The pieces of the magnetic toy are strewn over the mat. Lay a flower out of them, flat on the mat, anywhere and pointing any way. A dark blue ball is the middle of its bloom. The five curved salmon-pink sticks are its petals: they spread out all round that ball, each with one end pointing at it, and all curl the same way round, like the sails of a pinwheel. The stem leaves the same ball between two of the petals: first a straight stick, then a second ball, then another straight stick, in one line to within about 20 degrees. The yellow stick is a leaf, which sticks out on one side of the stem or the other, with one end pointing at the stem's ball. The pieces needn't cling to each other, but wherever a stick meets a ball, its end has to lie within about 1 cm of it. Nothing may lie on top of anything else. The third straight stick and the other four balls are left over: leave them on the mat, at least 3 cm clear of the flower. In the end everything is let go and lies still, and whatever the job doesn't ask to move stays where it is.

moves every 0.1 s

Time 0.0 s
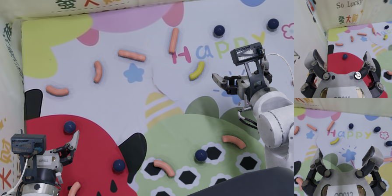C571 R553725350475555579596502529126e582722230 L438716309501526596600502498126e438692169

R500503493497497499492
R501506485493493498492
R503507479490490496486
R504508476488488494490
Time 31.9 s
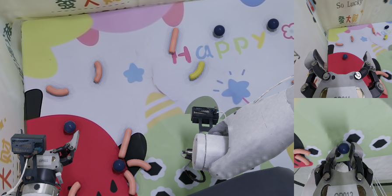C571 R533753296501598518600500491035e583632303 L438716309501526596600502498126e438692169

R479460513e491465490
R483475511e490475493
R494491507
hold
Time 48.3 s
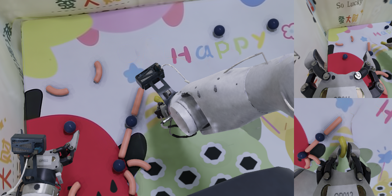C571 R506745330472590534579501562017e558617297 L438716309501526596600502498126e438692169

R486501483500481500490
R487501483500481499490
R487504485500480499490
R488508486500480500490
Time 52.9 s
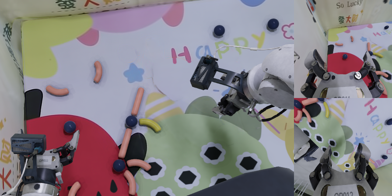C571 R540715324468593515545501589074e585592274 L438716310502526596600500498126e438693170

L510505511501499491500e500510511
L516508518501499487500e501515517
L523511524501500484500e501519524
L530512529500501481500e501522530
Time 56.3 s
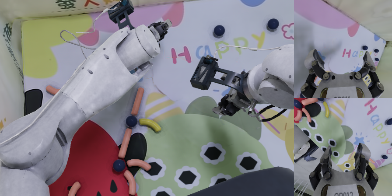C571 R540715324468593515545501589074e585592274 L500738382518578559581454536126e442669284

L506499497500504501500e501495502
L510499494500508503500e500490504
L512500491500511504500e500486506
L509503488500513506500e499482506
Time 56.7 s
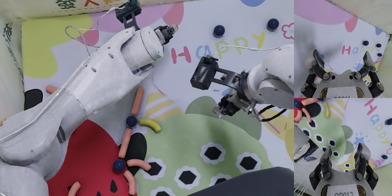C571 R540715324468593515545501589074e585592274 L504738379523580556586457526126e442665285

L504507484498515508500e498478507
L495510482497515509500e497475507
L485512482496514510500e496472506
L473515482495513512500e496471506
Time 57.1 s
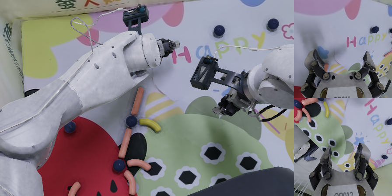C571 R540715324468593515545501589074e585592274 L503743371524586545594468510126e441655288

L461515483494512513500e496470504
L450514485494510514500e496469503
L442511487494507514500e496470502
L438506488493504513500e496471501
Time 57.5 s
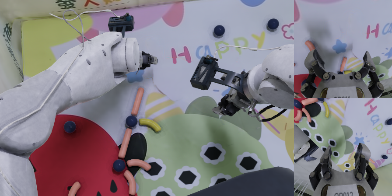C571 R540715324468593515545501589074e585592274 L484748363514593533599485500126e440644289

L438502491493502511500e496474499
L441498493495501510500e496477499
L449496494496500508500e497481498
L461496495497499506500e498486498
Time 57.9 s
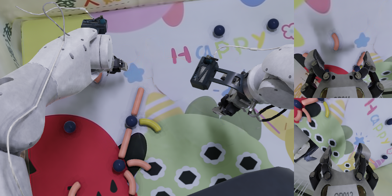C571 R540715324468593515545501589074e585592274 L463748359503597525600497500126e438635288

L476497498498499504500e499492499
L491499499e500497500
hold
hold
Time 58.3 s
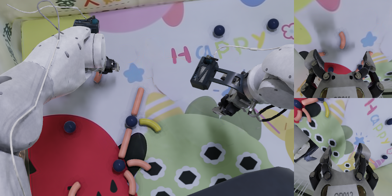C571 R540715324468593515545501589074e585592274 L459748358501597524600499501126e438634288

hold
hold
L500505501500500500460
L500511503500500500460
L500516502500500500460
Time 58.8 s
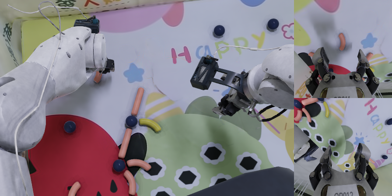C571 R540715324468593515545501589074e585592274 L459750359501597524600499501089e439636289

L500516502500500500460
L500520504500500500463
L500524505500500500478
L499520503500500500492
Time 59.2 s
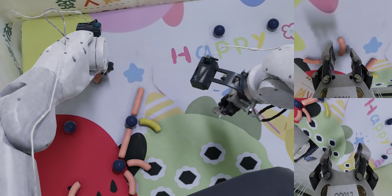C571 R540715324468593515545501589074e585592274 L459757361501597524600499501047e441643289

L499513502
L499506501500500500462
L500503500500500500462
L500501499500500501475
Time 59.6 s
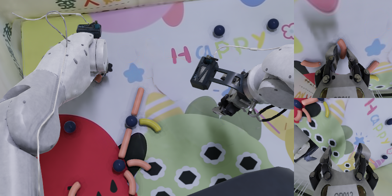C571 R540715324468593515545501589074e585592274 L459760362501597524600499501024e442646289

L500501499500501501486
L500501500500501500486
L500501500500500500486
L499488499
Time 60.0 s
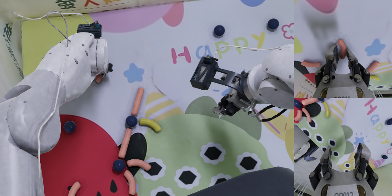C571 R540715324468593515545501589074e585592274 L459759361501597524600499500024e442645289

L499475499
L502463492500506500490
L504459481500512499490
L503474485500509499490
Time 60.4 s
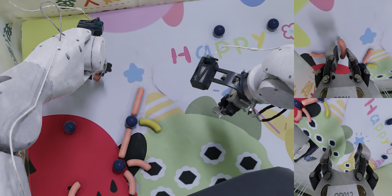C571 R540715324468593515545501589074e585592274 L460747357503597524600499491024e438632288

L499491495
hold
hold
hold
L501500490500502500490
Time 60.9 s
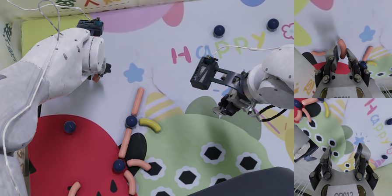C571 R540715324468593515545501589074e585592274 L460745355504597524599499489024e437629287

L502500478500505500490
L503500468500507500490
L503499465500508500490
L503499463499509500490
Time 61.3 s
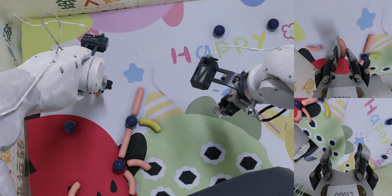C571 R540715324468593515545501589074e585592274 L462746343506597524598499479024e433623285

L503499463499509501490
L503500463500508500490
L503500462500508500490
L502500462499508500490
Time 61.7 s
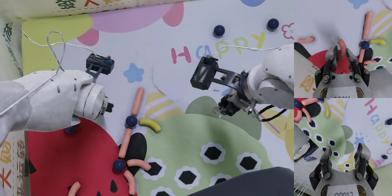C571 R540715324468593515545501589074e585592274 L464746329509597523594499467024e430617282

L504499463499509500490
L503499463500509500490
L503500463500508500490
L502500463499508501490
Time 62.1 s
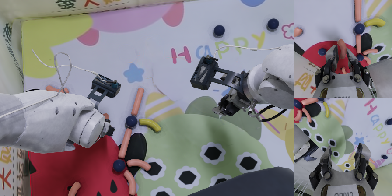C571 R540715324468593515545501589074e585592274 L466746314512597522589499455023e429614280

L503500463499508501490
L503499463500508500490
L503500462500509500490
L502500463499509500490
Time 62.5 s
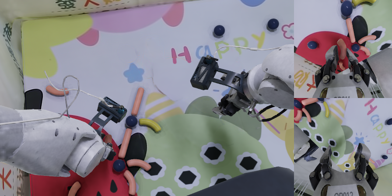C571 R540715324468593515545501589074e585592274 L468745299514597520583499444023e429611279

L503500463499508500490
L503500463500508501490
L504500462499509500490
L503504465499509500490
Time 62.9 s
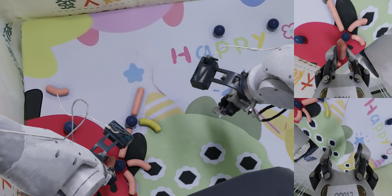C571 R540715324468593515545501589074e585592274 L470746285517597518576499435023e430612280

L501508469500509501490
L501517475499507501490
L501525481499506500490
L501526493500503500490
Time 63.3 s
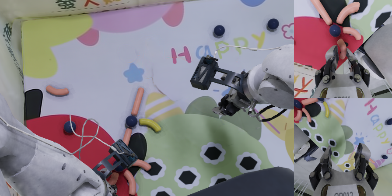C571 R540715324468593515545501589074e585592274 L471753277518597516569499428023e433618283

L500523500
L501517504
L501512503
L500507502
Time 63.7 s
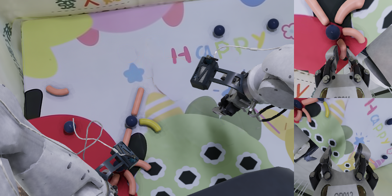C571 R540715324468593515545501589074e585592274 L471759277518597516569499428023e434625286

L500505502
L500503501500500500514
L500501501500500500512
L500500501500500500509
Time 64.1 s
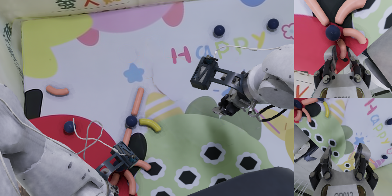C571 R540715324468593515545501589074e585592274 L471760277518597516569499428033e434625286

hold
hold
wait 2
L500484500
L500467500
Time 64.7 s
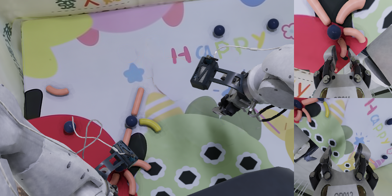C571 R540715324468593515545501589074e585592274 L470756277518597516569499428034e433622284

L490458498498495502511
L478458496497490503511
L485475498499493502507
L495492500
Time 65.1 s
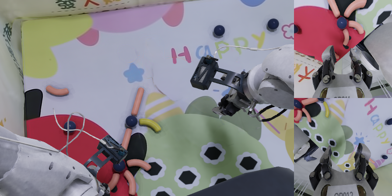C571 R540715324468593515545501589074e585592274 L465743276514598515575500434045e429608278

hold
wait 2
L493502497497496501500e501499500
L476507491492488504500e504498500
L458511489489479507500e509497501
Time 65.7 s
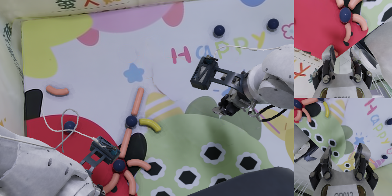C571 R540715324468593515545501589074e585592274 L459745273509599508583497445045e430607278

L450511490490473507500e512496502
L454507496493475506500e511497501
L468503500496483505500e507497501
L485501502499493503500e504499500
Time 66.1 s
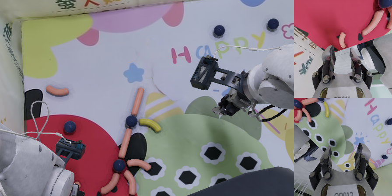C571 R540715324468593515545501589074e585592274 L444748271501600500596499472045e434606278

L496500501
hold
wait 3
L500512500
L500524500
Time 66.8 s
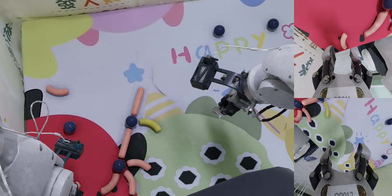C571 R540715324468593515545501589074e585592274 L444750271501600500596499473045e434609279

L500528498
L501526498
L501519499
L501512499
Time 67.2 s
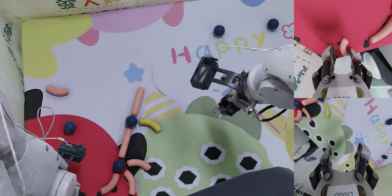C571 R540715324468593515545501589074e585592274 L443759271501600500596499473045e434618284

L501506500500500500463
L501502500500500500463
L501500501500500500476
L501500501500500500492
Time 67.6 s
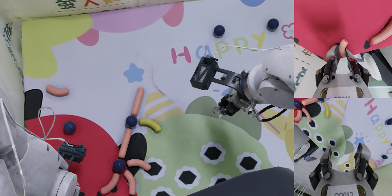C571 R540715324468593515545501589074e585592274 L443760271501600499596499473017e434619284

L501500500500500500492
L501500500500500500492
L501487500
L501474500
L508465509500494499490
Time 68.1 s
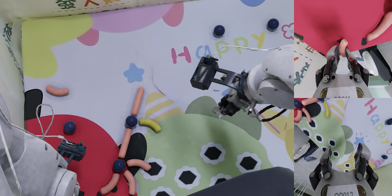C571 R540715324468593515545501589074e585592274 L444754271500600499597499475017e434613282

L514462517501488499490
L512476515502493499490
L505491506
hold
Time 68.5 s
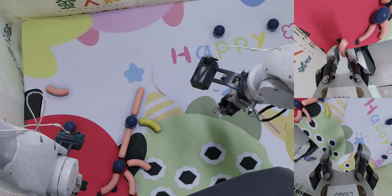C571 R540715324468593515545501589074e585592274 L447746275501600500598499482017e433604277

hold
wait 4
L506500508500496500490
L512500515500493500490
L518501524501491500490
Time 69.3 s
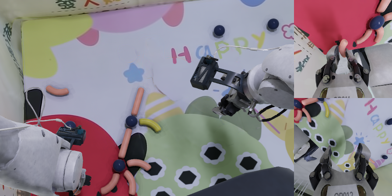C571 R540715324468593515545501589074e585592274 L450745279501600500600499491017e434605277

L520501526500490500490
L522500527500490499490
L522500528501489499490
L521501527501489500490
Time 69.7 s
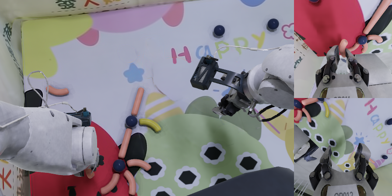C571 R540715324468593515545501589074e585592274 L458745289501600499600499508017e435607279

L521501527501489500490
L520505525501489500490
L519509523500489500490
L514518516500491500490
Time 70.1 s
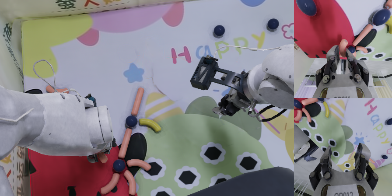C571 R540715324468593515545501589074e585592274 L465748299501600500597500524017e438612282

L510524512501493499490
L506525503500497500490
L504523498
L504518497
